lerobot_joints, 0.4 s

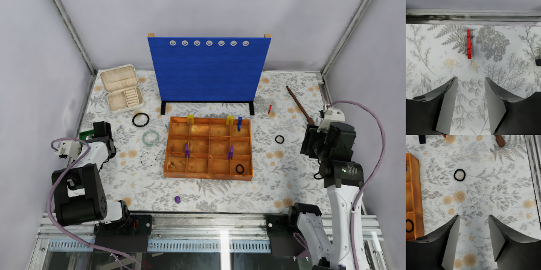R joints -8 41 49 -45 0 0, 228 -336 222, 80 -11 -60, -14 -99 -1, 41. L joints 12 79 37 -34 -49 -71, 202 465 64, -1 78 -62, 100 1 -1, 39. Camera -176 25 981, 50 0 -87, 0 -100 0
{"right_j1.pos": -8.0, "right_j2.pos": 41.2, "right_j3.pos": 49.1, "right_j4.pos": -45.3, "right_j5.pos": -0.2, "right_j6.pos": -0.1, "right_grip.pos": 44, "left_j1.pos": 11.8, "left_j2.pos": 79.1, "left_j3.pos": 36.9, "left_j4.pos": -33.9, "left_j5.pos": -48.6, "left_j6.pos": -71.1, "left_grip.pos": 42}

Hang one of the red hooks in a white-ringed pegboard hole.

{"right_j1.pos": -8.0, "right_j2.pos": 41.2, "right_j3.pos": 49.1, "right_j4.pos": -45.3, "right_j5.pos": -0.2, "right_j6.pos": -0.1, "right_grip.pos": 44, "left_j1.pos": 11.7, "left_j2.pos": 79.3, "left_j3.pos": 37.4, "left_j4.pos": -35.1, "left_j5.pos": -50.8, "left_j6.pos": -72.1, "left_grip.pos": 41}
